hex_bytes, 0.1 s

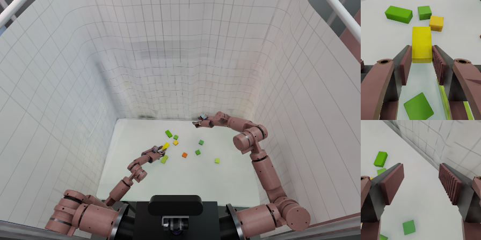R 96 1172 774, -49 71 51, 71 -1 70, 47. L -134 1295 626, 44 65 63, 82 0 -57, 27. Camera 1340, -1 83 55, 100 1 0

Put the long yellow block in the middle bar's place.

8008008008008008006A37F280580C800800800CD5
